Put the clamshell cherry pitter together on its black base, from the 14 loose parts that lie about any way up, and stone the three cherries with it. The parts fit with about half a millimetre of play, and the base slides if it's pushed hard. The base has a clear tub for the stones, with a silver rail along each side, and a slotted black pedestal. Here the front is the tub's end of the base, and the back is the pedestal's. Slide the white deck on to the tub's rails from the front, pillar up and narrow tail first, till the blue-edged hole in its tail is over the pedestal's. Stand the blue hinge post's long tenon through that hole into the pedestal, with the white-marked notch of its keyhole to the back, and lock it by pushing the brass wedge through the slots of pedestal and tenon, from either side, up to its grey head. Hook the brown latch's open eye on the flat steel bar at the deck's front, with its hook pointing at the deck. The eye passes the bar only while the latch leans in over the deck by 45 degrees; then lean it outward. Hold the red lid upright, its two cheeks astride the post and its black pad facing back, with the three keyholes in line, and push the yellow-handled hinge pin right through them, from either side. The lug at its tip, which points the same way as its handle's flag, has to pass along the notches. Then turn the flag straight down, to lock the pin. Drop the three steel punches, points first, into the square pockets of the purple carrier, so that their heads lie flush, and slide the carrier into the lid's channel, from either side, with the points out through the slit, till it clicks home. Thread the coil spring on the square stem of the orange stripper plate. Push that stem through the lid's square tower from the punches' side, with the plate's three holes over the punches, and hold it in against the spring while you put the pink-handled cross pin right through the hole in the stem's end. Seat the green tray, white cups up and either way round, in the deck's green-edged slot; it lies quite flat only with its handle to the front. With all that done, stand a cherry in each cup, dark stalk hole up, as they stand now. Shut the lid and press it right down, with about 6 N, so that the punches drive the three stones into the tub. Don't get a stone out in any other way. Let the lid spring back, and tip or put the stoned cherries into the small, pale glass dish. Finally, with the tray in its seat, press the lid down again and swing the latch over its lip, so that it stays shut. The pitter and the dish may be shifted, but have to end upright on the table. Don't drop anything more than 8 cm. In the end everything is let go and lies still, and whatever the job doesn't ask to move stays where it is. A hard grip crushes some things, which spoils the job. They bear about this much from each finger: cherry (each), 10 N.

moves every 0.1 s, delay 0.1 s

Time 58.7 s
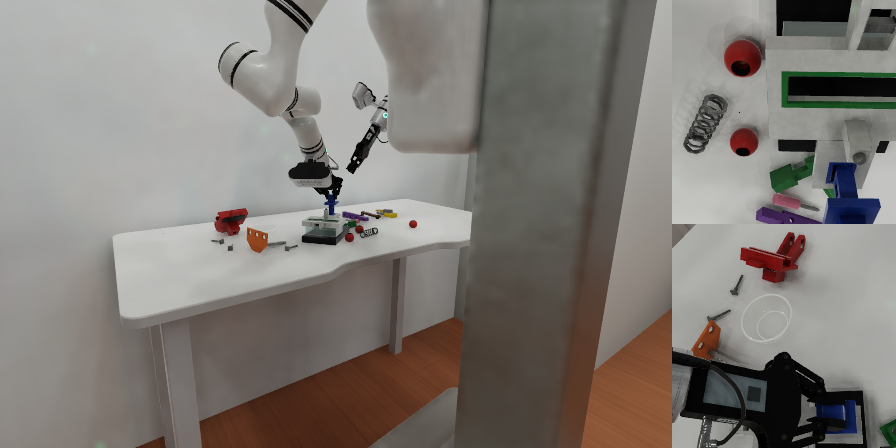C515 R511527501448584483519531593022e607446516 L499546498522570568404504528016e469481390

L500502501
L500502501
L501501500
L501502500
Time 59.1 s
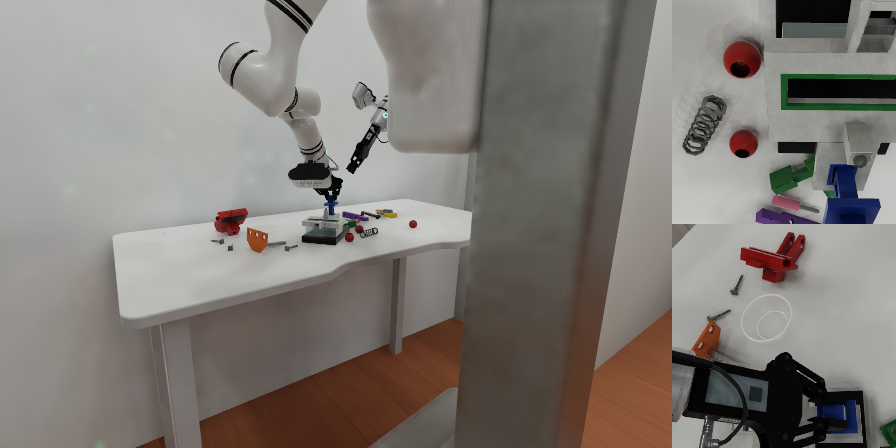C515 R511527501448584483519531593022e607446516 L499546498522570568404504528016e469481390

L501502500
L501502500
L500502500
L500502500
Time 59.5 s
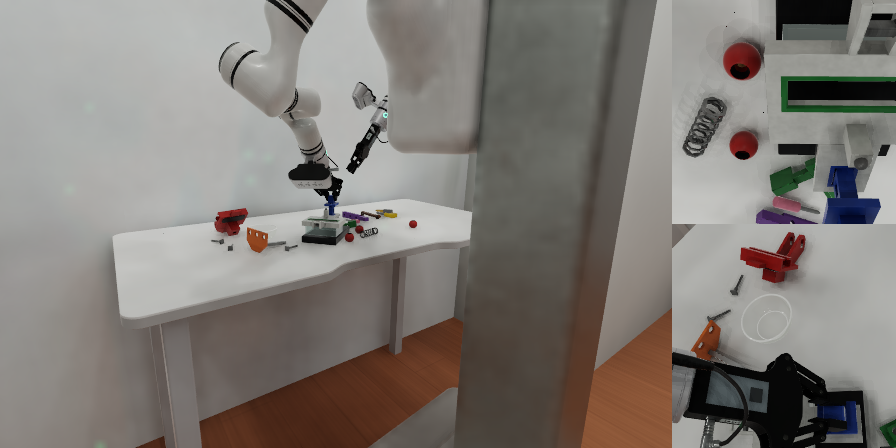C515 R511527501448584483519531593022e607446516 L499547498522570568404504528016e469481390

L500503500
L500502500
L500502500
L500502500
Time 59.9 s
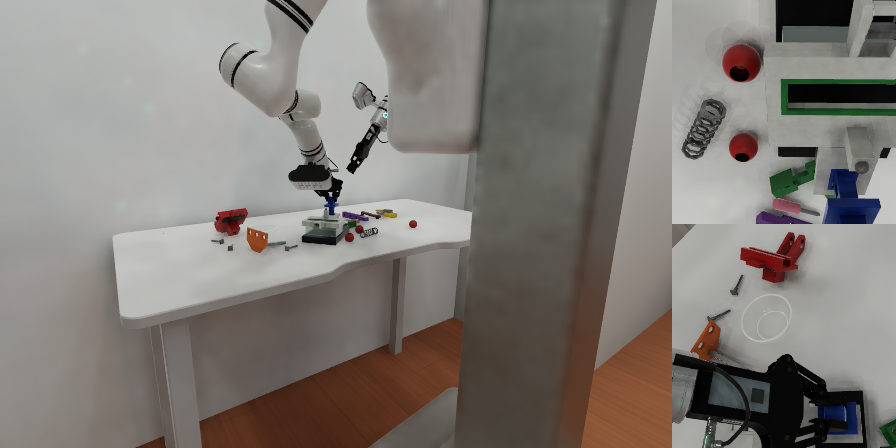C515 R511527501448584483519531593022e607446516 L499547498522570567404504528016e469481390

L501502500
L501502500
L500502500
hold
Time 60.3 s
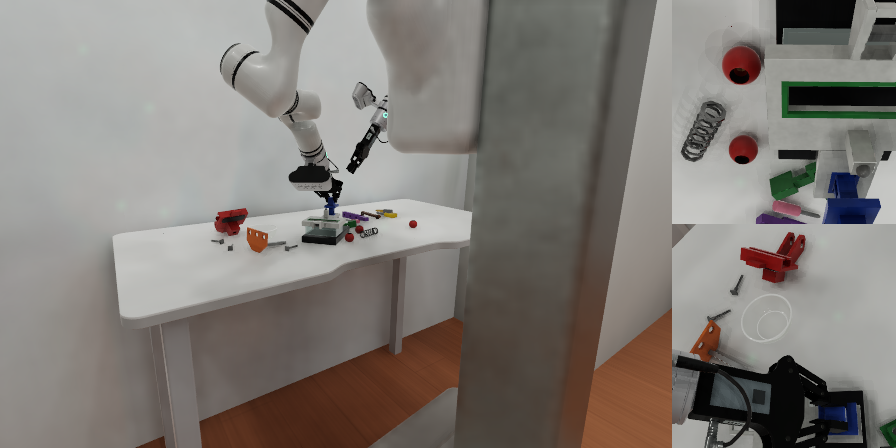C515 R511527501448584483519531593022e607446516 L499548498522570568404504528016e470481390

hold
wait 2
L500504500
L500507500
L499509500501500500490
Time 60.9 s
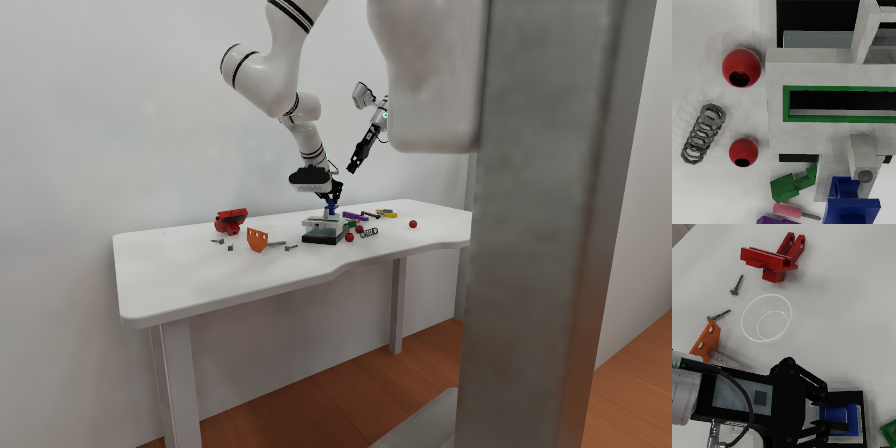C515 R511527501448584483519531593022e607446516 L499549498523570567404504528016e470482390

L499508500
L499505500
L499505500501499499490
L499506500
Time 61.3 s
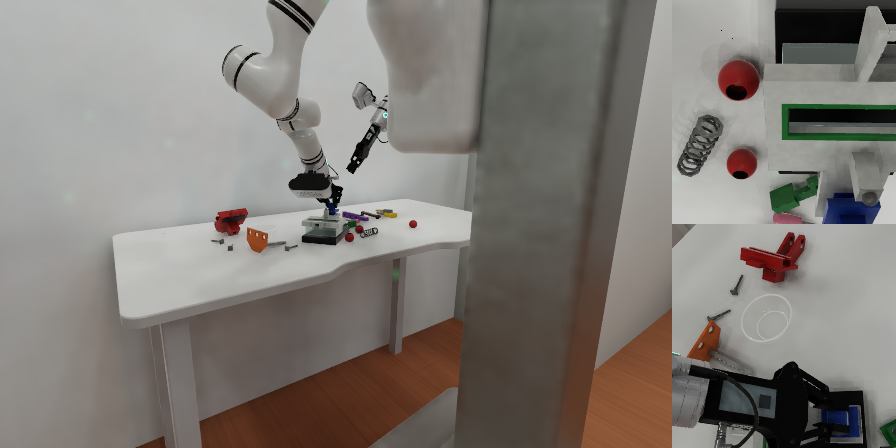C515 R511527501448584483519531593022e607446516 L499552498523569568404504528016e470482390

L499504501
L500503501
L499504500
L499503500
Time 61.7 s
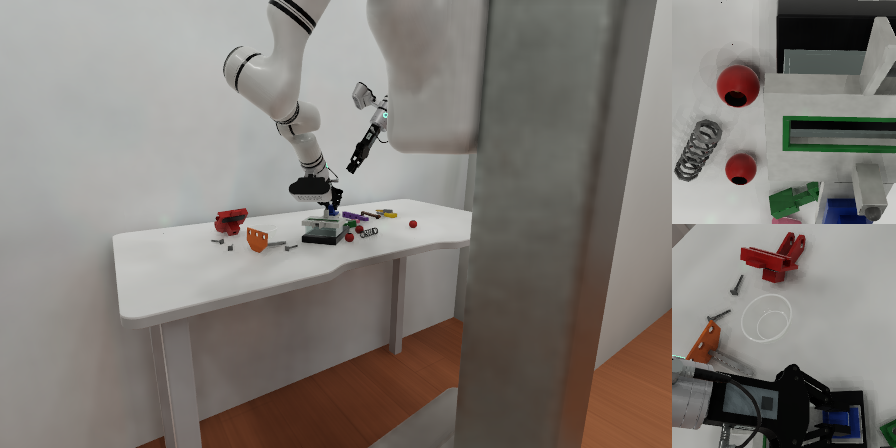C515 R511527501448584483519531593022e607446516 L499553498523568569404504528016e471482390

L499503499
L499503499
L499503499
L499503499
L499503499
L499503499
L499503499
L499503499
L499503499
L499503499
L499503499
L499503499
L498502496
L497501493
L497501490
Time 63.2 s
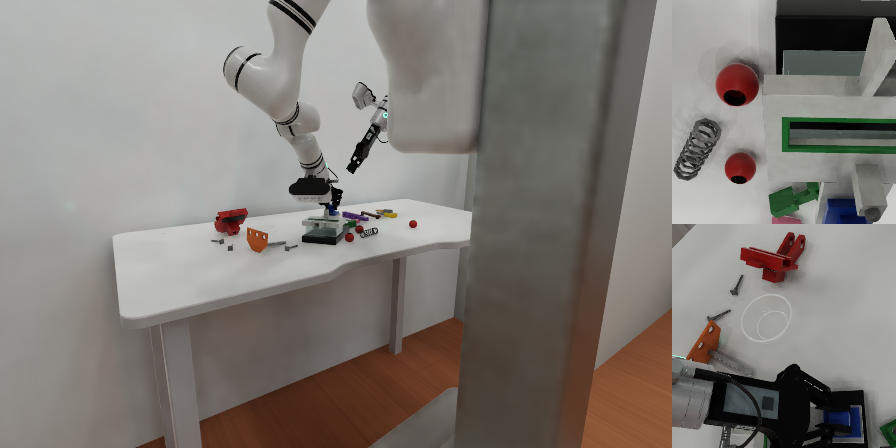C515 R511527501448584483519531593022e607446516 L499553498523568570404504528016e471482390

L496503488
L496505487
L496505488
L496505489
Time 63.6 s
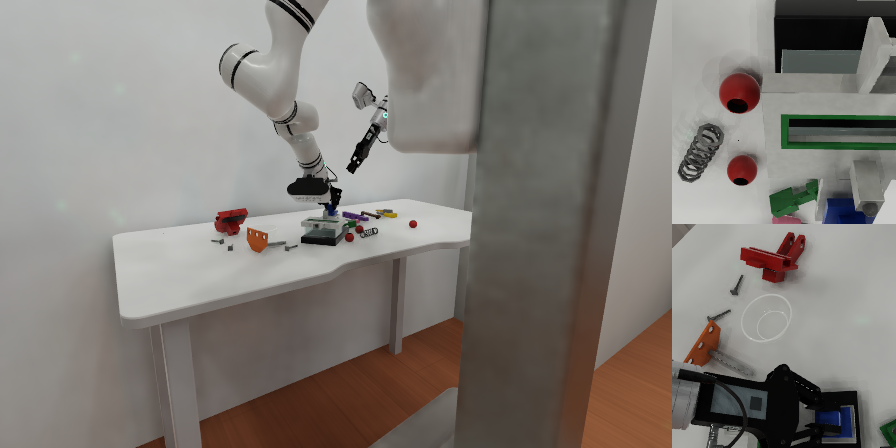C515 R511527501448584483519531593022e607446516 L498552495523568570404504528016e470482386

L496505489
L496505488
L496505489
L497505492
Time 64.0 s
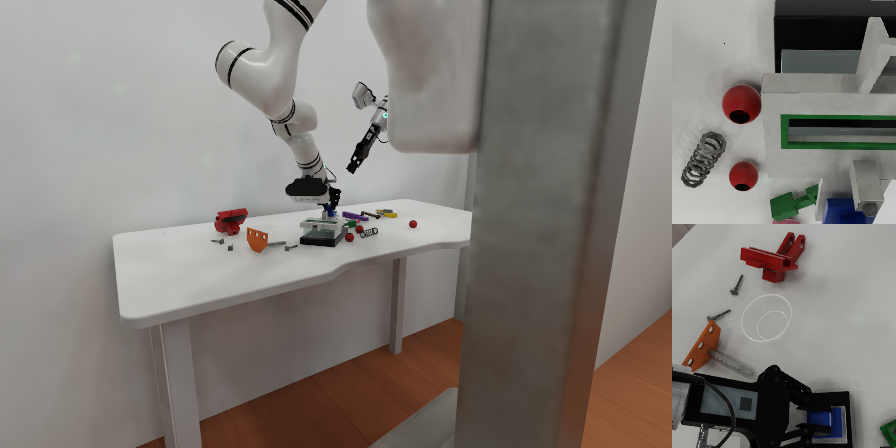C515 R511527501448584483519531593022e607446516 L497552493523567570404504528016e470482384

L497505494
L498505495
L498505495
L498505495
L498505495
L498505495
L498504495
L498504495
L498505495
L498504496
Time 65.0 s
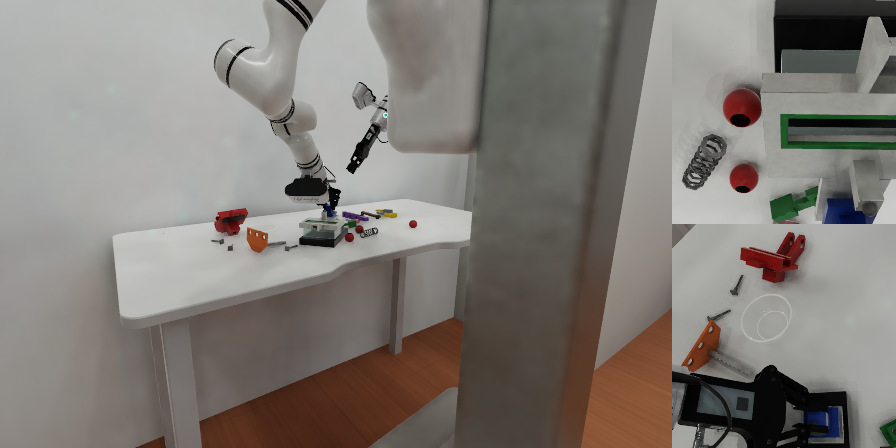C515 R511527501448584483519531593022e607446516 L497552493523568570404504528016e470482384

L498504496
L498504496
L498504496
L498504496
L499504498
L499503500499499501490
L499504500
L499505500
L499504500499499500514
L499503499499499500511
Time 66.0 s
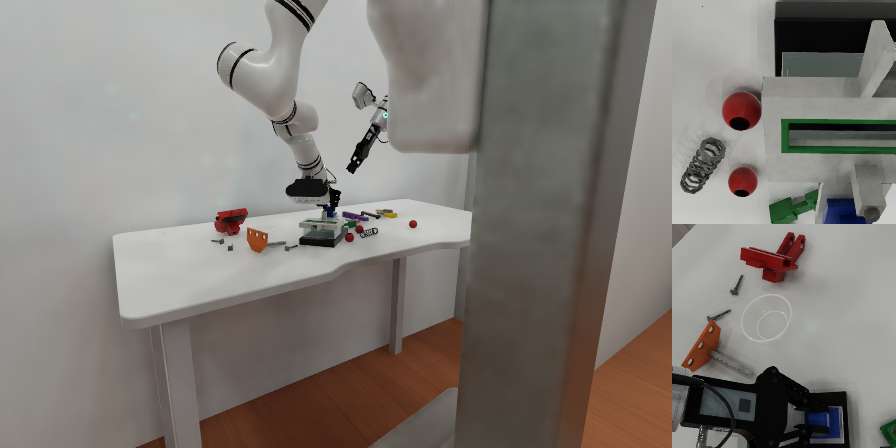C515 R511527501448584483519531593022e607446516 L497554493522568569404504527017e470482384

L499500500500500500508
L502496503
L501497503
L502497504
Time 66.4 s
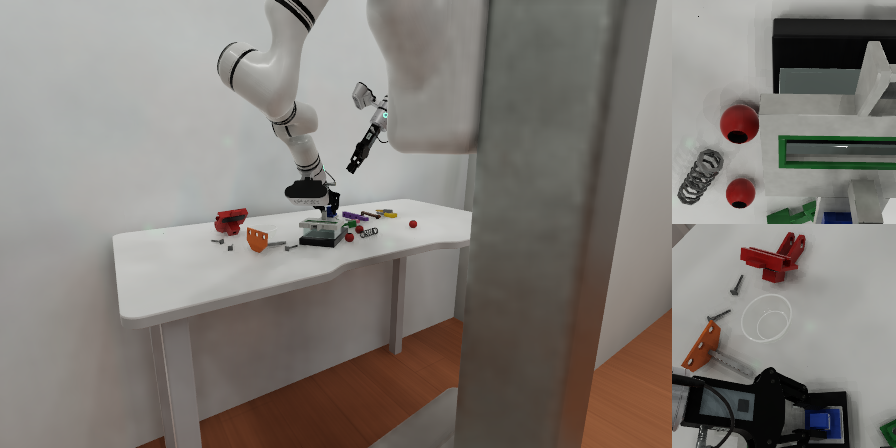C515 R511527501448584483519531593022e607446516 L497555492521570569404504527026e471482384

L500491498
L498486491
L493483484
L491482480
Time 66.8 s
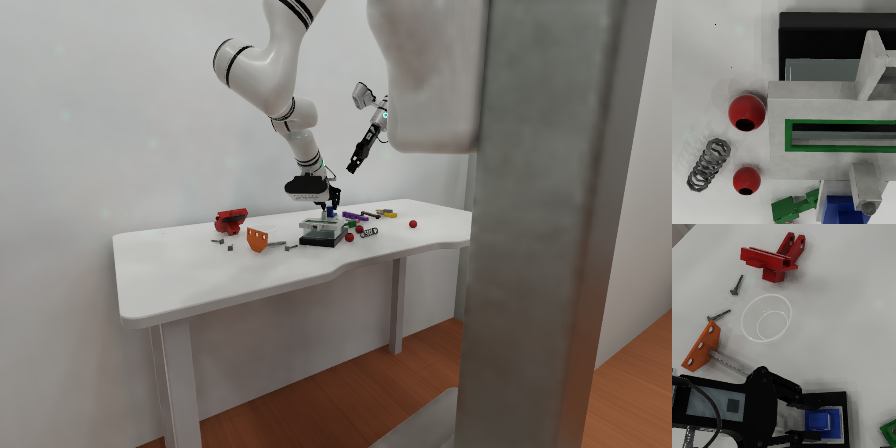C515 R511527501448584483519531593022e607446516 L497550489522569569404504527026e469481381

L493489488
L495498496
hold
hold
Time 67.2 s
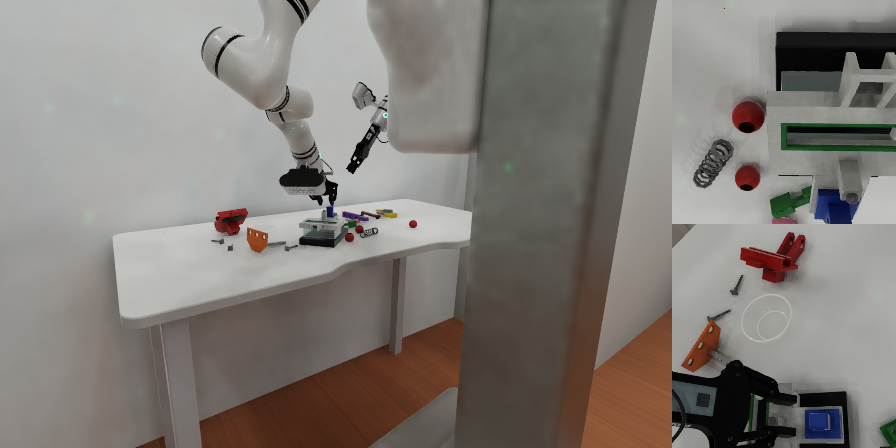C515 R511527501448584483519531593022e607446516 L495547486522569569404504527026e468480377

hold
R506505507502503500500
R513509514504505501500
R521515520506507501500
R523517523506509502500
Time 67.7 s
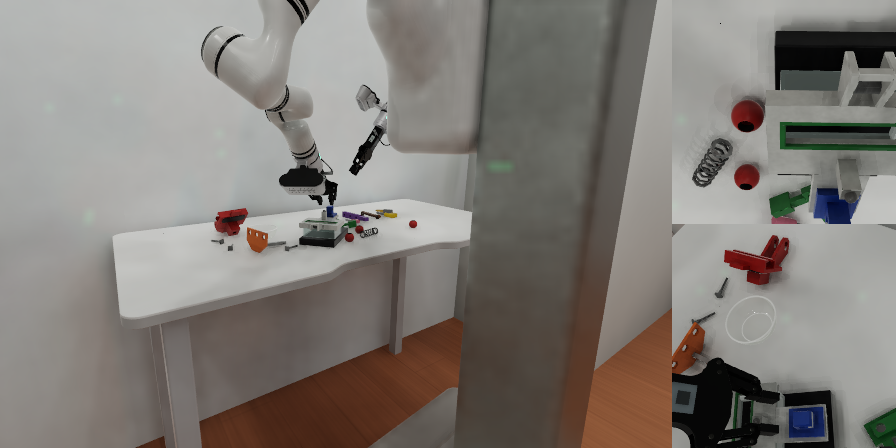C515 R514530504447584489524527593022e611447515 L495547486522569569404504527026e468480377

R522516521506508502500
R523516521506508502500
R524517522507508502500
R525518523507509502500
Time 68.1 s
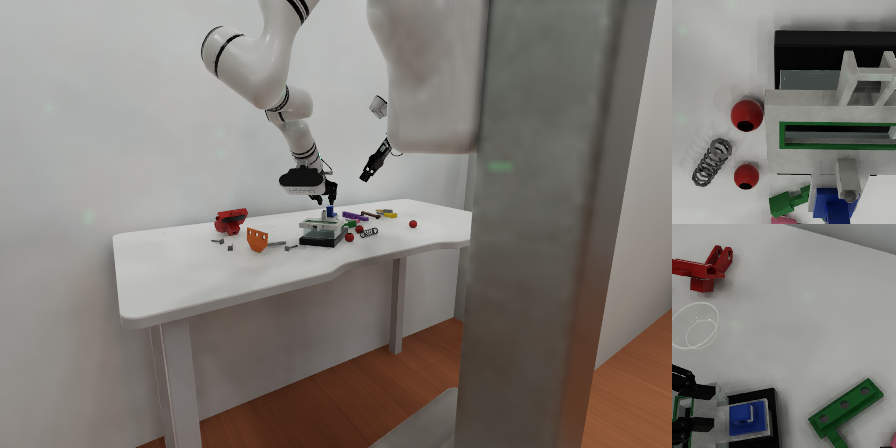C515 R523536514443582504535520592022e621450511 L495547486522569569404504527026e468480377

R515511513504505502500
R515512512504505502500
R519514520506508503500
R525519522506510502500
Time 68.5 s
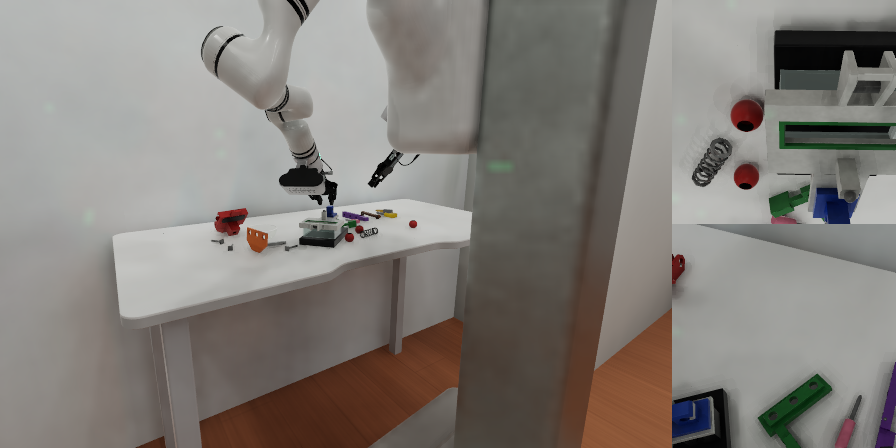C515 R532542523442579518545513589022e630457504 L495547486522569569404504527026e468480377

R516513514504506502500
R516513513503506502500
R519514519505508503500
R525519521506509503500
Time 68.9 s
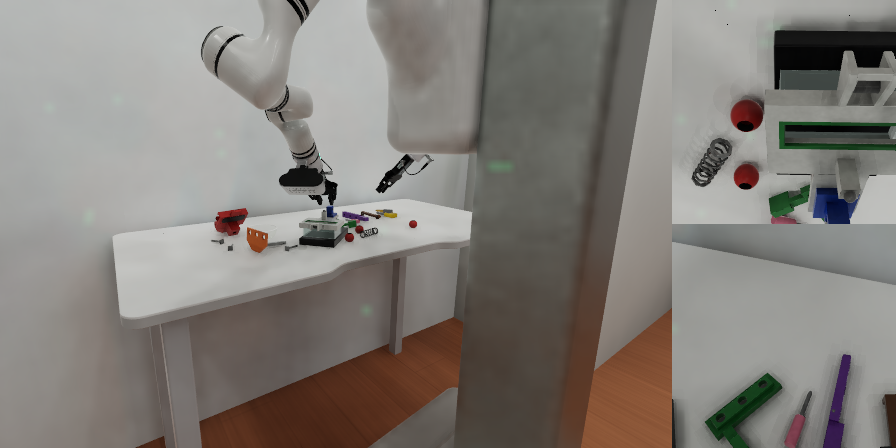C515 R539548532441575530553508584022e636464495 L495547486522569569404504527026e468480377

R516513512504506503500
R516512513504506503500
R518513520506508504500
R525519521506509503500
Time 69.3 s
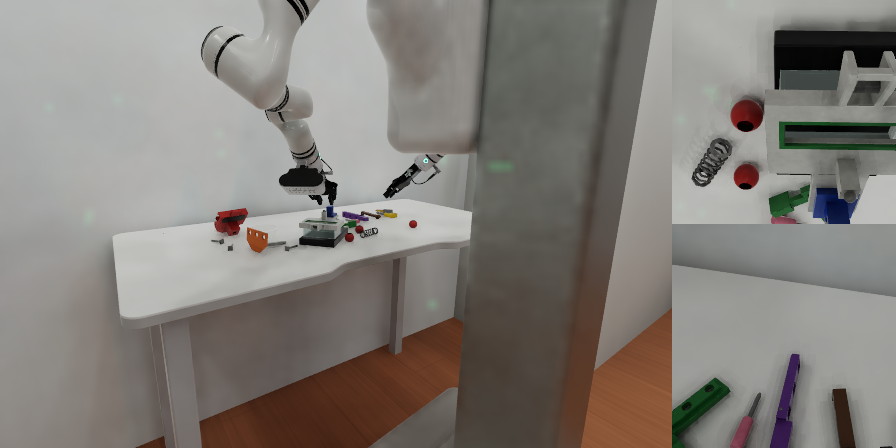C515 R545552538441570540560505580022e639470486 L495547486522569569404504527026e468480377

R515513511503506502500
R513512511503505503500
R513510515505505504500
R517513512504506502500
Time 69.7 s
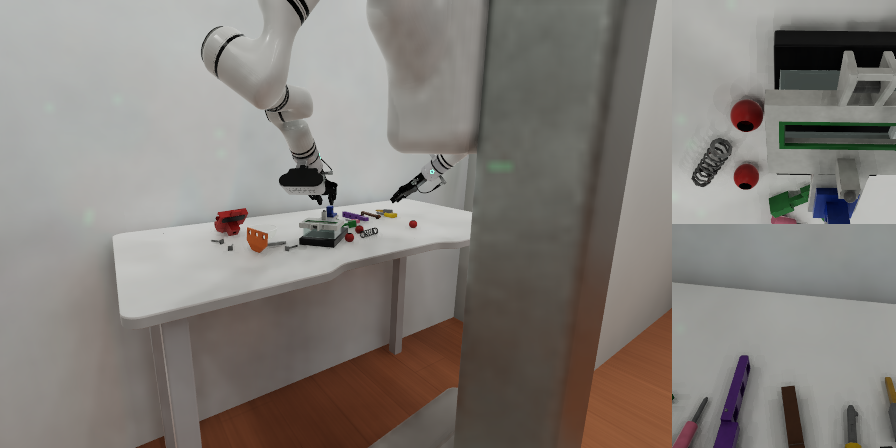C515 R554558546443564552568501573022e638476477 L495547486522569569404504527026e468480377

R510509509503504502500
R507508507502503502500
R507506507502503502500
R505505505501502502500
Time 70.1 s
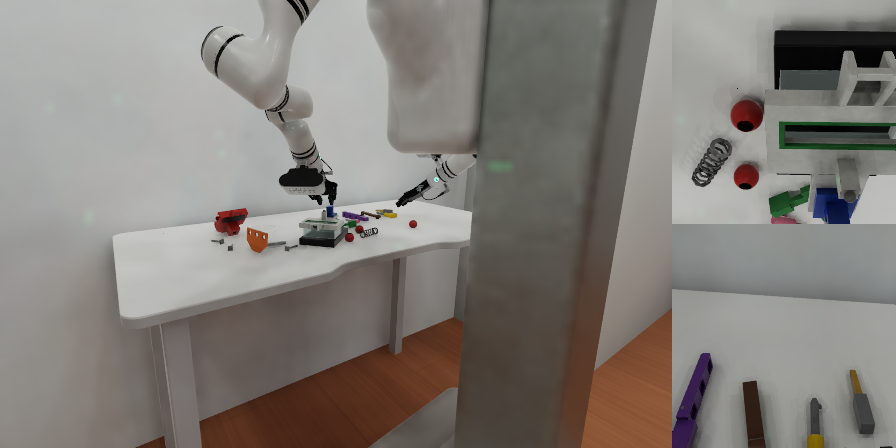C515 R558561550444560557572501570022e636480472 L495547486522569569404504527026e468480377

R505504504501502501500
R504503504
R503503503501502501500
R505504504502502501500
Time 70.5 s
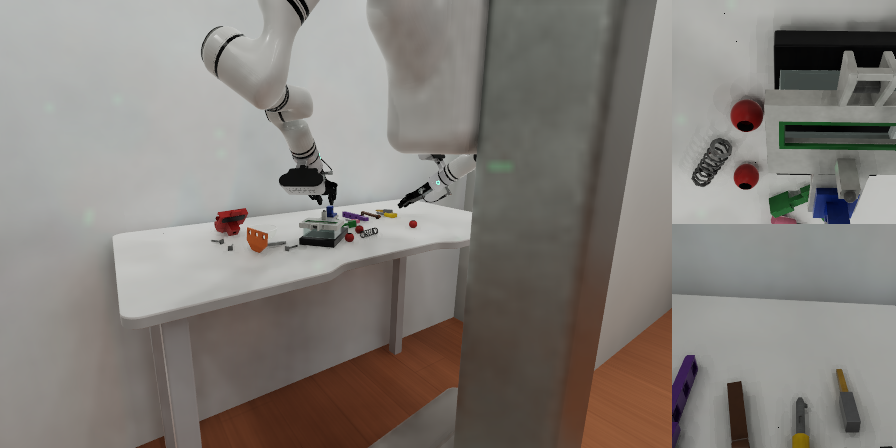C515 R560562552445559559573500568022e635481471 L495547486522569569404504527026e468480377

R503503502
R502503501
hold
hold
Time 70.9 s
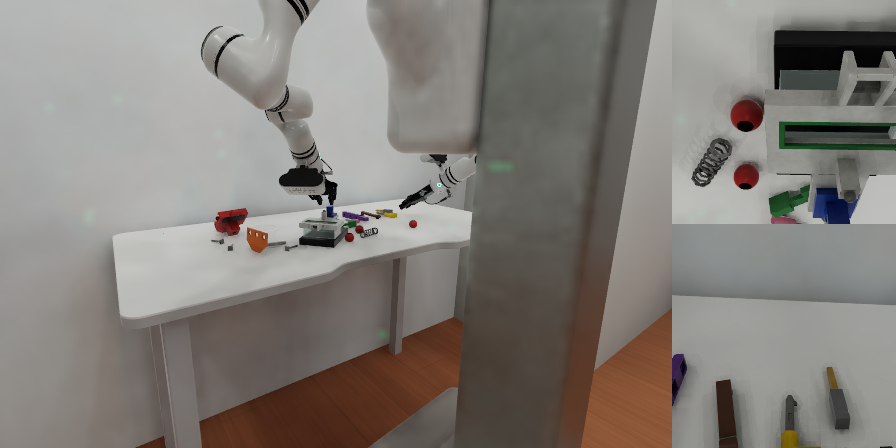C515 R561563553445558560574500567022e633482471 L495547486522569569404504527026e468480377

hold
R492499508
R485498516
R482499518
R484503516500501501500
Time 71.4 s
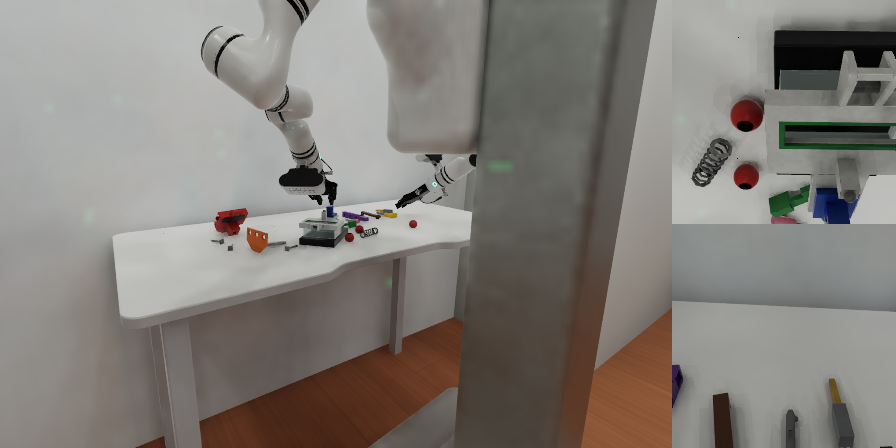C515 R557563557445557560574500567022e631483474 L495547486522569569404504527026e468480377

R486508514
R487509511
R491505507
R492503506
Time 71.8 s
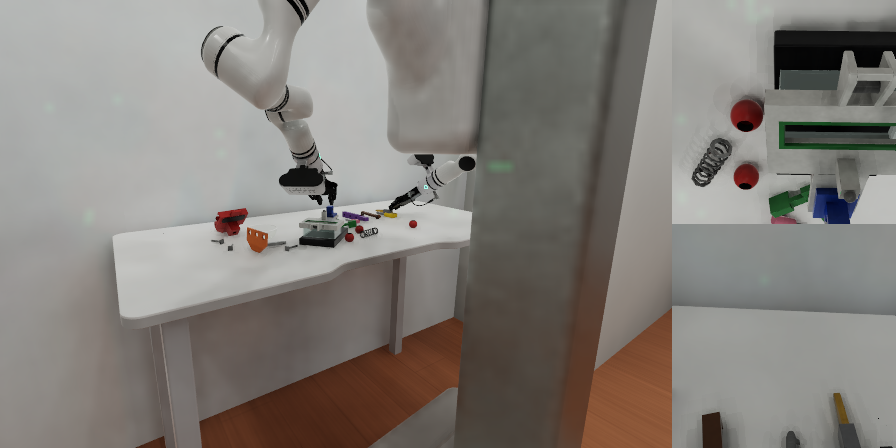C515 R552566562445557561574500567022e623484479 L495547486522569569404504527026e468480377

R493505506
R494505506
R494504505
R496502503
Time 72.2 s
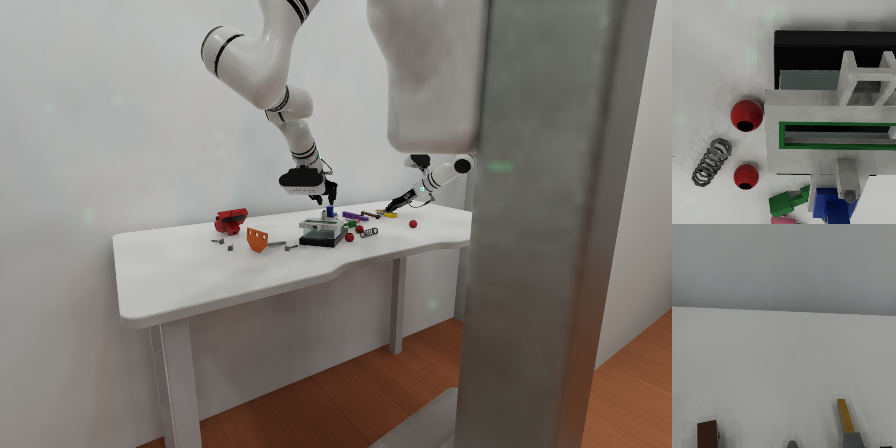C515 R550568564445557561574500567022e620485481 L495547486522569569404504527026e468480377

R496501503
R496503504
R496503502
R497501501
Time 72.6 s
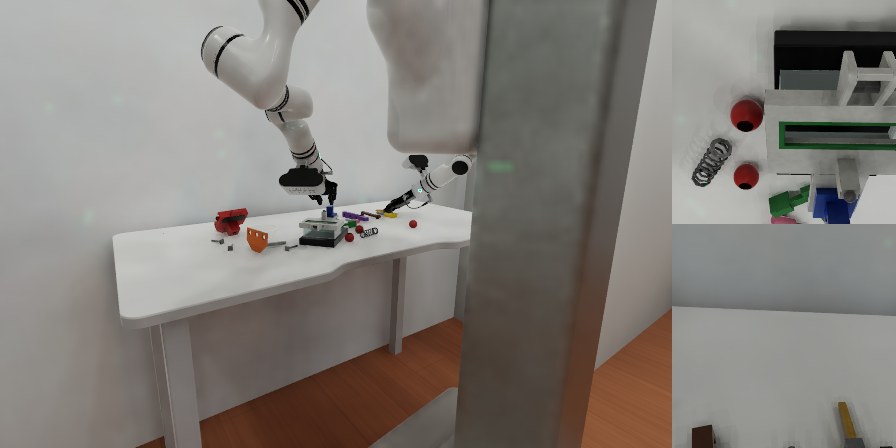C515 R549569566445557561574500567022e617485483 L495547486522569569404504527026e468480377

R498501502
R499501502500500500493
R498501500500500500493
R499501500500500500479
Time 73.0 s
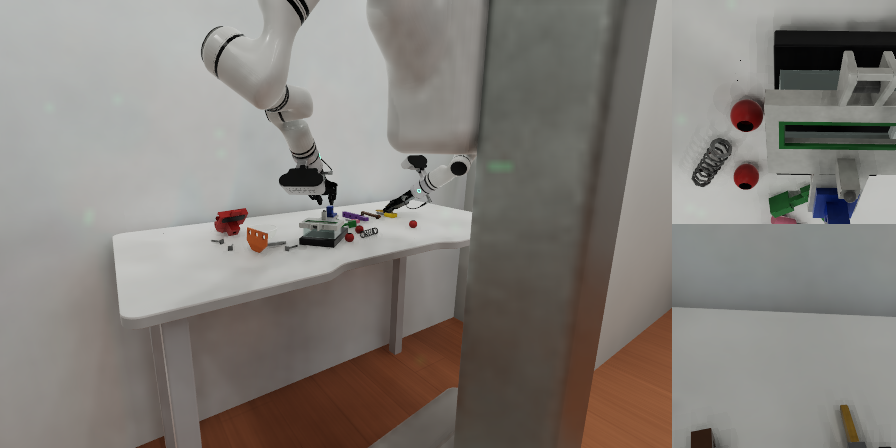C515 R548570566445557561574500567018e616485484 L495547486522569569404504527026e468480377

R499500500500500500483
R500500500500500500488
R500500500500500500489
R500500500500500500489
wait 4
R500490499
R501480499
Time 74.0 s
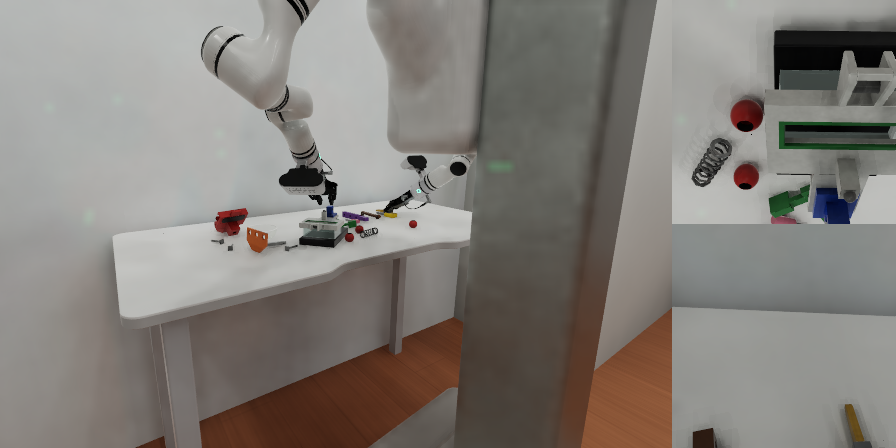C515 R548569566445557561574500567011e617485483 L495547486522569569404504527026e468480377

R508475484500499500490
R514477468500497500490
R512487462500495499490
R507493465500494499490
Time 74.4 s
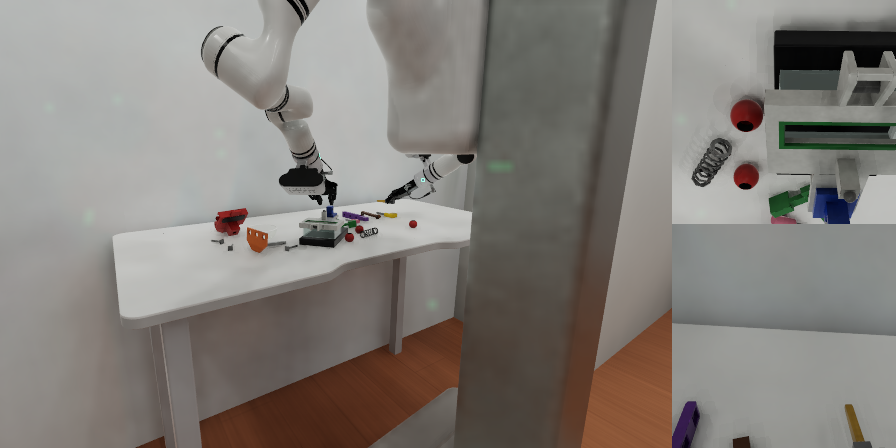C515 R550559556441556559571501570011e629482476 L495547486522569569404504527026e468480377

R501494465500493500490
R502496479500495500490
R499497479500496500490
R495496471500495500490
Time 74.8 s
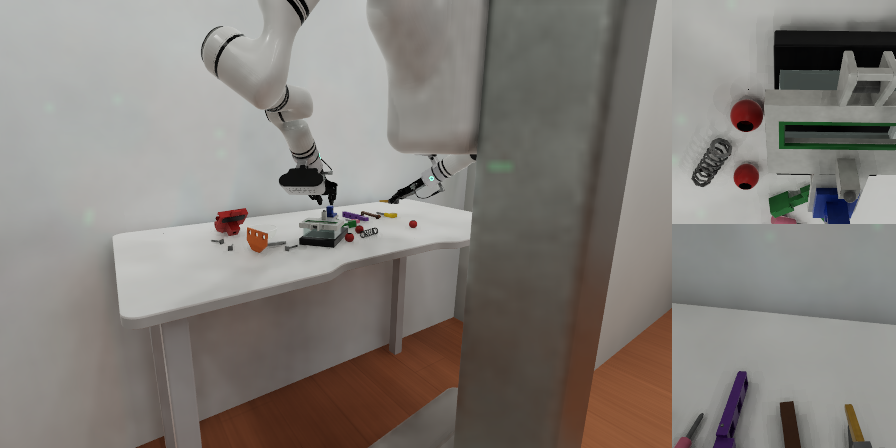C515 R549556545437556554565501576011e636480471 L495547486522569569404504527026e468480377

R493497463500493500490
R497499478500496500490
R496499479500497500490
R492498470501495500490
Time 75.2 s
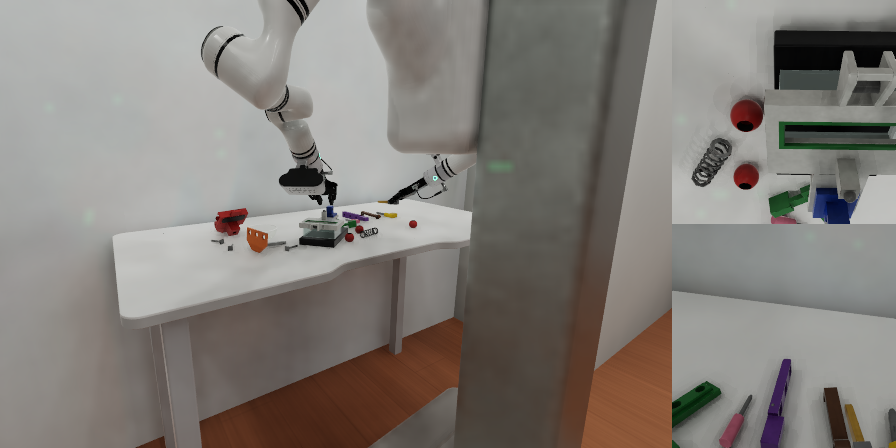C515 R547556534433556549560501580011e638479467 L495547486522569569404504527026e468480377

R489498463500494501490
R494499478500497501490
R492500479500496501490
R489500471500495501490
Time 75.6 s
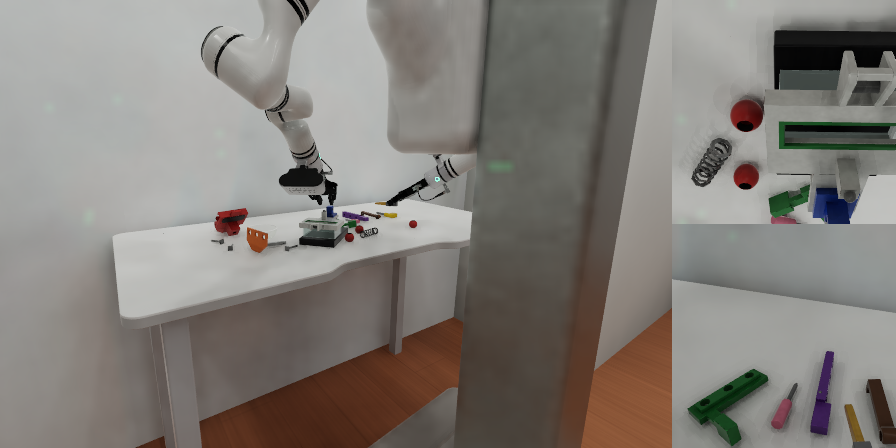C515 R543555522429555545554501584011e640479461 L495547486522569569404504527026e468480377

R486499465500494501490
R491499479500497501490
R490500480501496501490
R486501472501494501490
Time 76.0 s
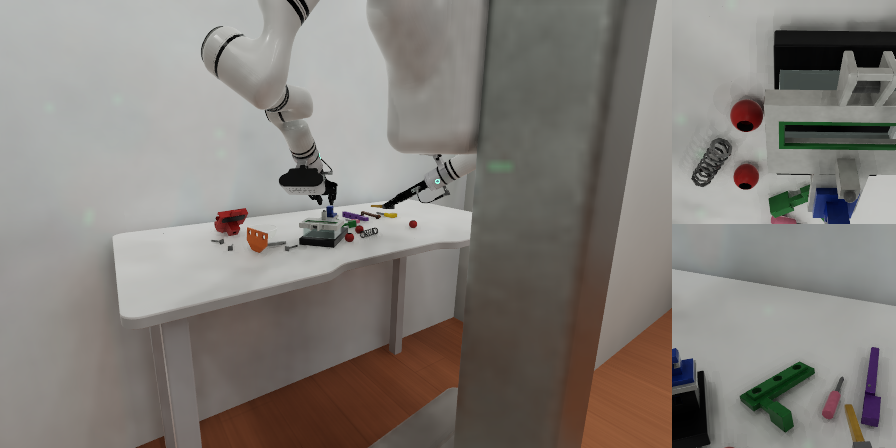C515 R539555512426554540549501587011e640480457 L495547486522569569404504527026e468480377

R484502466500494501490
R490501480500497501490
R487501481500496501490
R483504474501494501490
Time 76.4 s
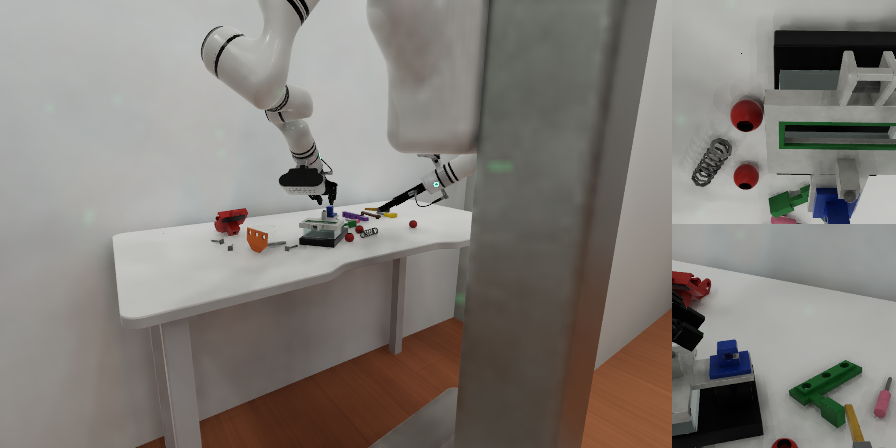C515 R534556502423553535542501591011e638481453 L495547486522569569404504527026e468480377

R480505469501493502490
R487503481500496501490
R485505485501495501490
R481507484501494501490
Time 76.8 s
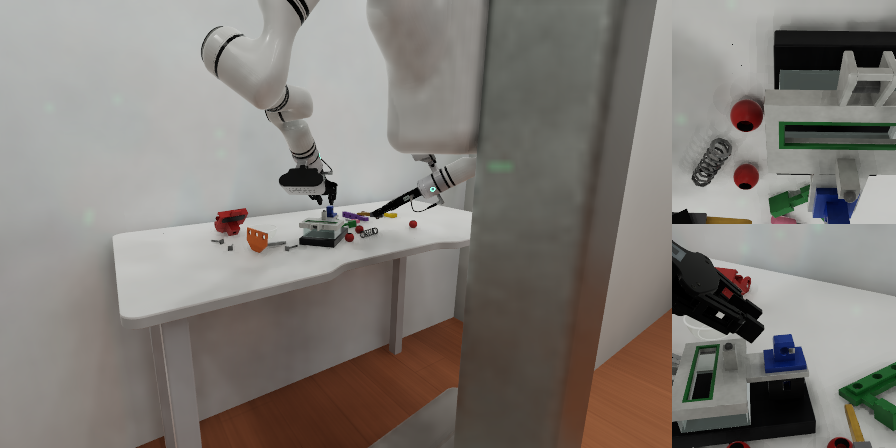C515 R528558492420552529535501594011e635483452 L495547486522569569404504527026e468480377

R479506483501494502490
R483503488501495502490
R486504493
R488504498
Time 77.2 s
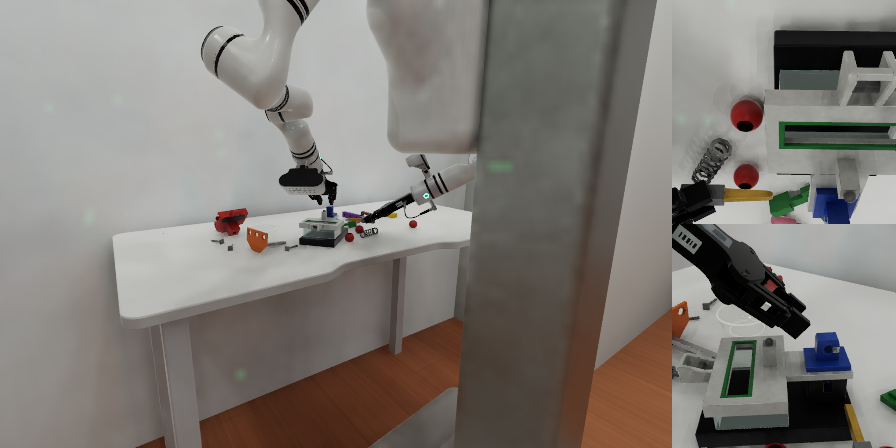C515 R521560487417550524528500596011e631486453 L495547486522569569404504527026e468480377

R489504499
R491503500
R492502499
R493502500
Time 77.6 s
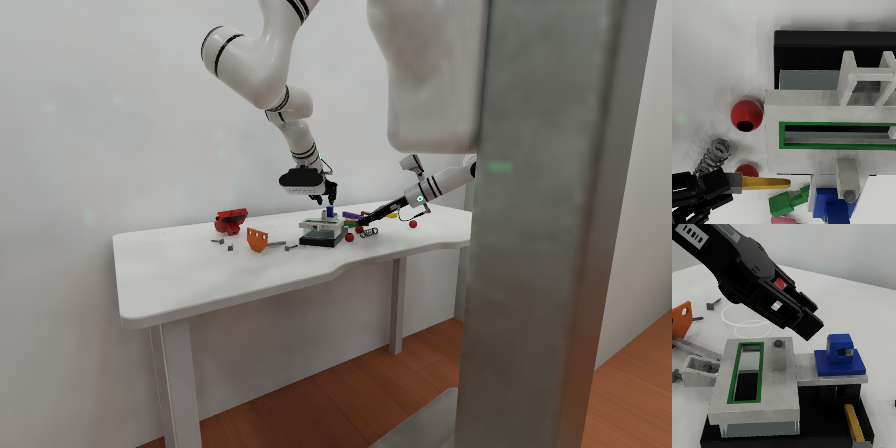C515 R517562486417550524528500596011e627488453 L495547486522569569404504527026e468480377

R493501501
R493500502
R495500501
R497500501
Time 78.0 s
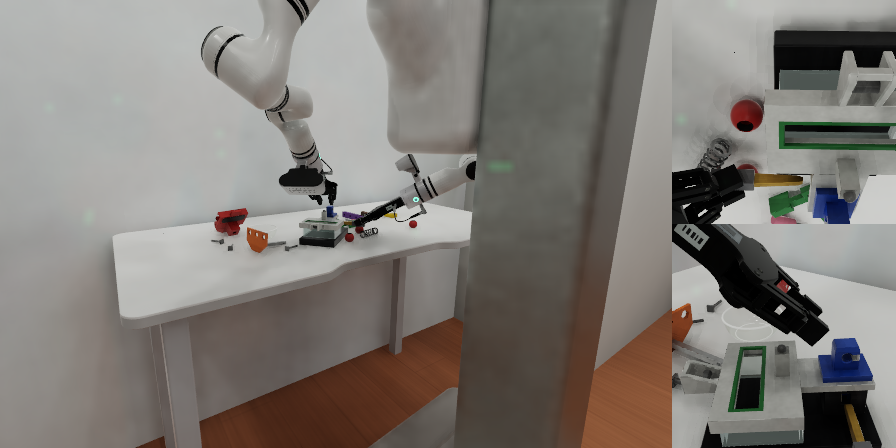C515 R515562486416549524527500596011e625489454 L495547486522569569404504527026e468480377

hold
hold
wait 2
R499501500
R497501500500500501490
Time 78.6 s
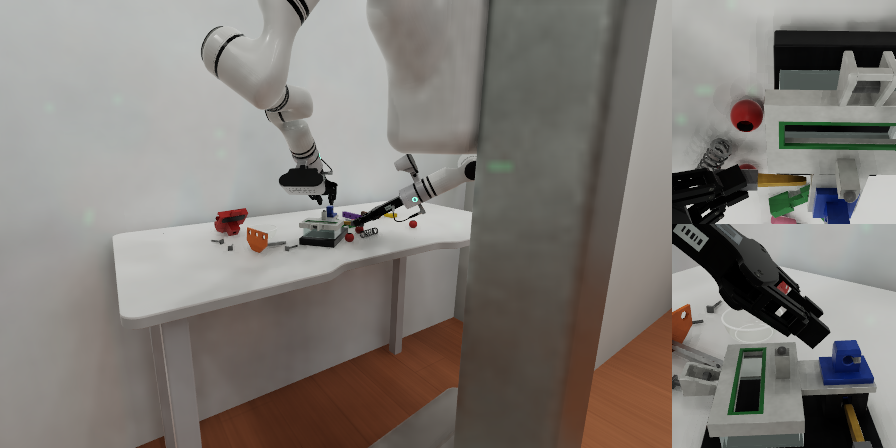C515 R514563486417550524527500596011e625489454 L495547486522569569404504527026e468480377

R497500500
R497500500
R498500500
R498499500
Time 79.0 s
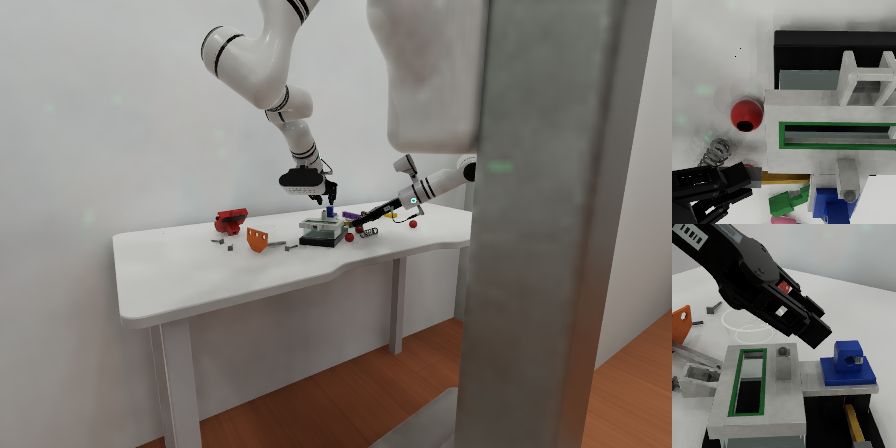C515 R514563486416549524527501596012e624489454 L495547486522569569404504527026e468480377

R498499501
R498499501
R498499501
R499500501
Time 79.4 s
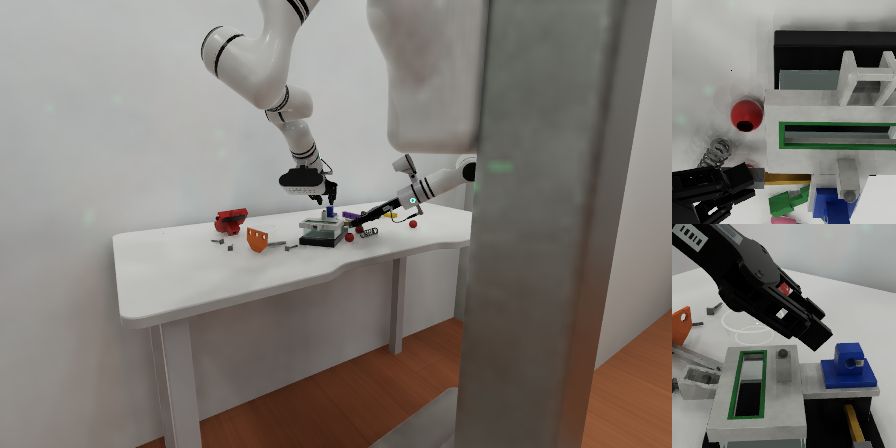C515 R513563486416549524527500596012e623489454 L495547486522569569404504527026e468480377

R498501501
R498501500
R498499499
R498498499
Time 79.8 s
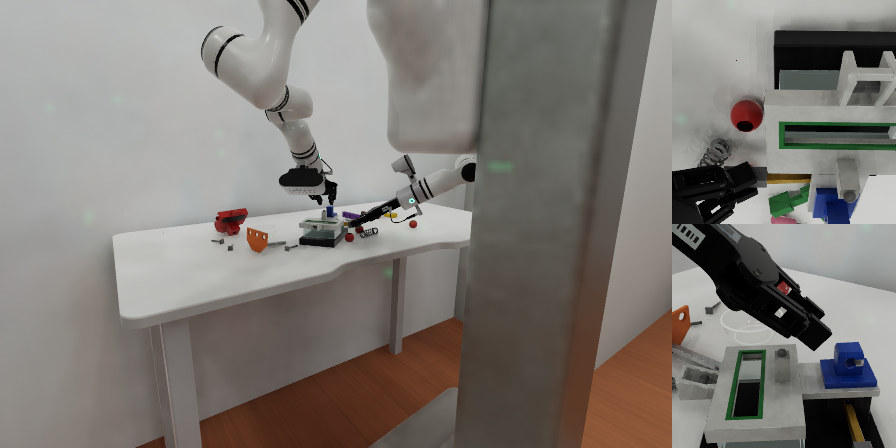C515 R513563487416549524527500596012e623490454 L495547486522569569404504527026e468480377

R497498500
R497499500
R497499500
R498499500
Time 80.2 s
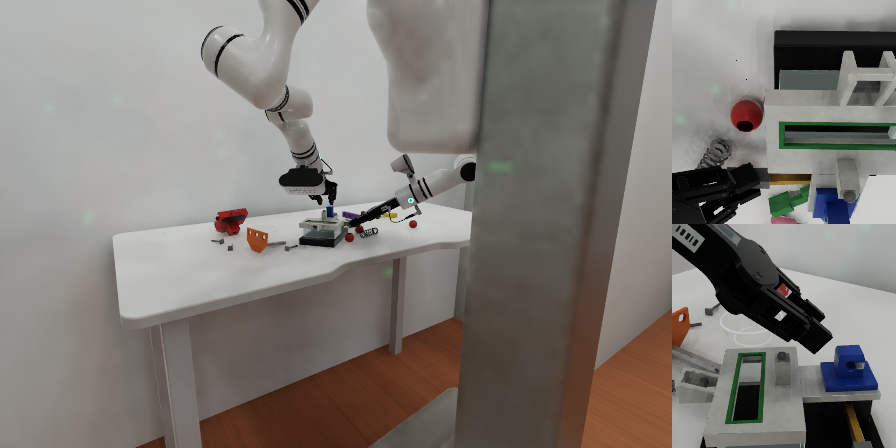C515 R512563487416549524527500596012e623490454 L495547486522569569404504527026e468480377

R498500500
R498500500
R498500500
R498499500
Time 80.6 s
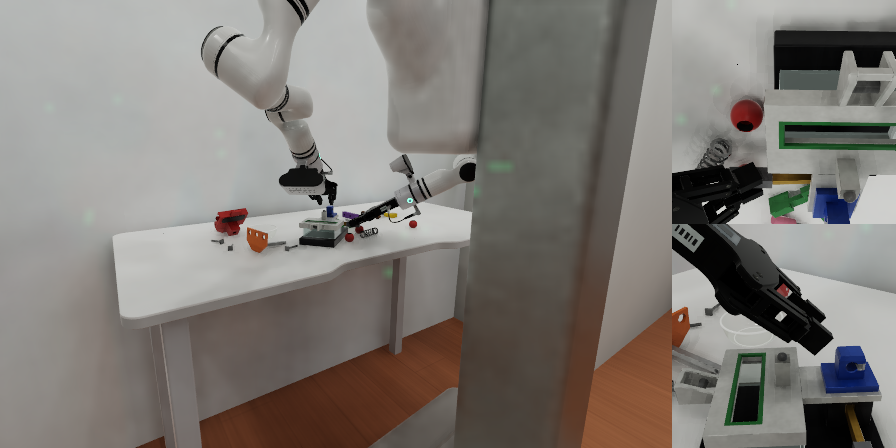C515 R511563487416549524527500596012e622490454 L495547486522569569404504527026e468480377

R498499499
R497499499
R497499500
R497499500
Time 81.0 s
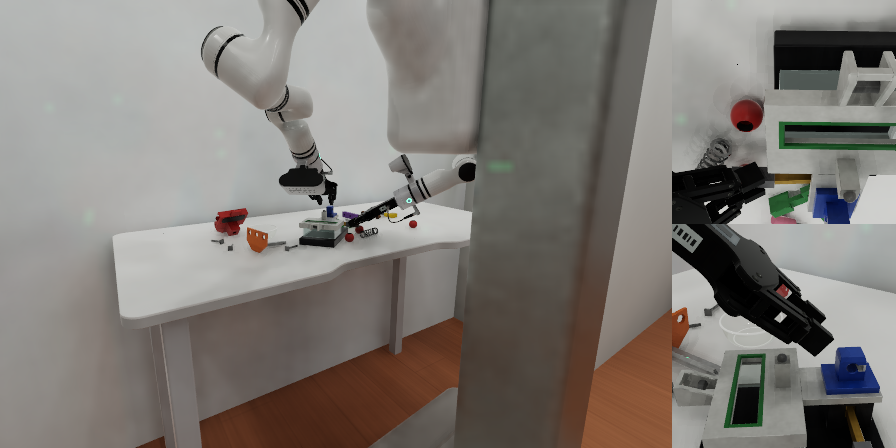C515 R511563487416549524527500596012e622490454 L495547486522569569404504527026e468480377

R498499500
R498499500
hold
hold
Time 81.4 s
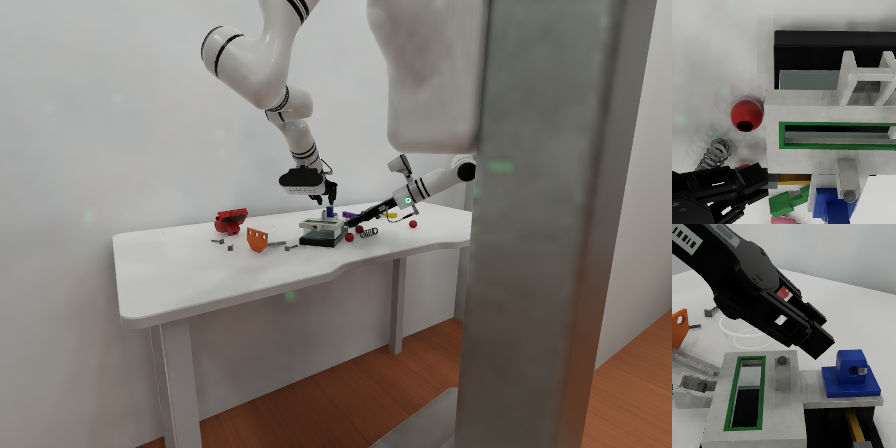C515 R510563487416549524527500596012e621490455 L495547486522569569404504527026e468480377

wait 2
R496500500
R493500501
R492500502
R493500502
R493500501
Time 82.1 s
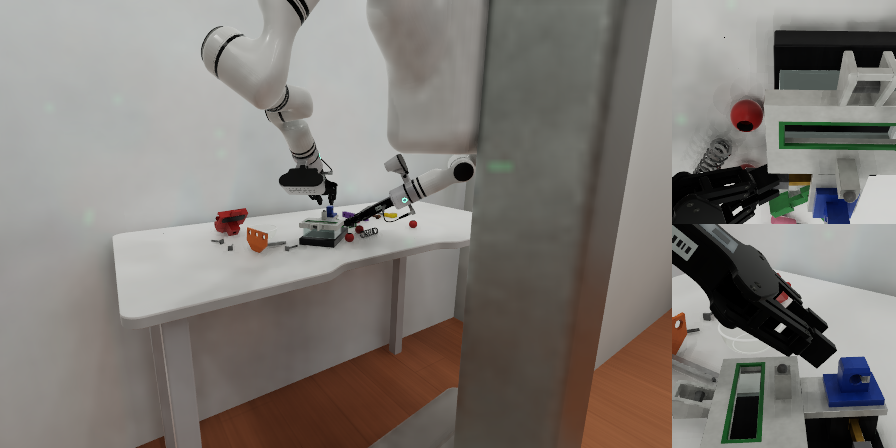C515 R507563488416549524527500596012e619491456 L495547486522569569404504527026e468480377

R493500501
R493500502
R493500502
R494500501
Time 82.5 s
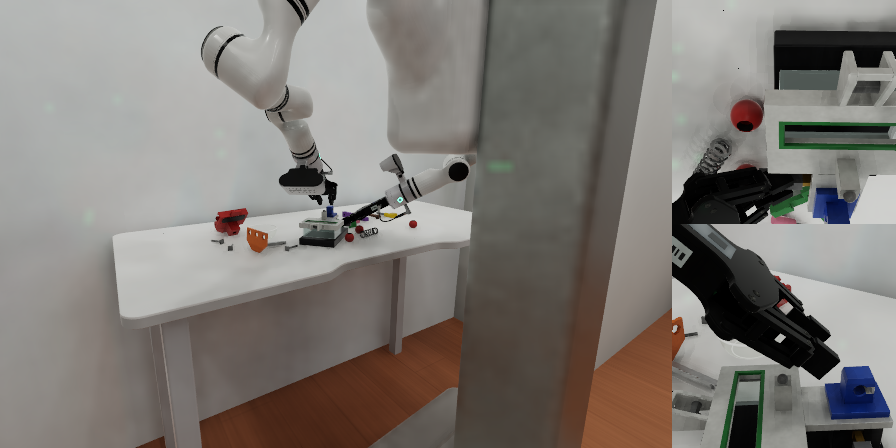C515 R505563489416549524527500596012e617492456 L495547486522569569404504527026e468480377

R495500501
R496500501
R496500501
R497500500
